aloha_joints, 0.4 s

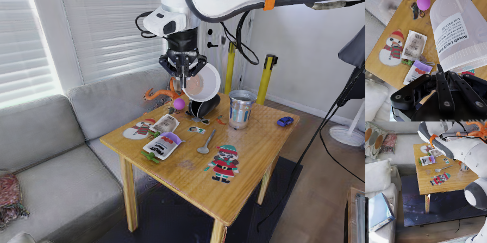R joints 18 19 -3 -76 -15 97 -102, 666 111 204, 13 -23 -96, -87 -49 0, 6. Camera 339 593 429, 48 -70 -52, -83 -56 1
[0.306, 0.323, -0.049, -1.318, -0.256, 1.701, -1.778, 0.07]

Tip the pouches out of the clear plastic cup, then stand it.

[0.237, 0.289, -0.019, -1.241, -0.037, 1.433, -1.929, 0.00]
